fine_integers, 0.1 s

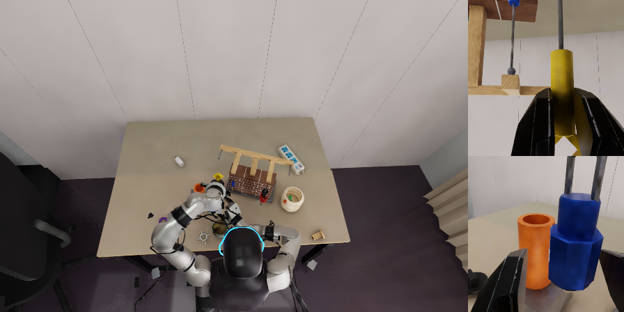R 309 90 169, 71 70 -1, 70 -71 0, 53. L 308 88 358, 76 -5 -65, 6 100 0, 16. Camera -128 33 1189, 56 0 -83, 4 -100 3
30926,9037,16941,-17735,-7267,-17606,5300,30761,8812,35771,629,22714,-346,1584

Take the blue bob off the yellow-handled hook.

31526,9138,17395,-17709,-7158,-17713,1101,30761,8809,35770,635,22706,-339,0
